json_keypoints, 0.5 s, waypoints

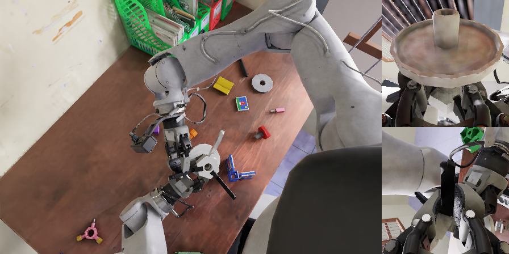R 294 -136 248, -48 77 -42, 63 -3 -78, 16. L 246 -186 188, -51 -83 22, 84 -42 36, 28. Camera 229 -14 903, 12 -34 -93, -94 -34 0
{"right": {"points": [351.7, -228.8, 298.2, 283.1, -135.6, 261.9, 305.9, -136.8, 233.8]}, "left": {"points": [307.2, -86.6, 161.6, 266.4, -196.6, 196.4, 225.9, -176.4, 179.1]}}

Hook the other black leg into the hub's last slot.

{"right": {"points": [352.3, -230.0, 292.4, 288.1, -137.7, 249.4, 300.6, -138.3, 233.8]}, "left": {"points": [307.8, -86.4, 162.0, 255.1, -190.5, 191.7, 238.4, -182.2, 184.6]}}
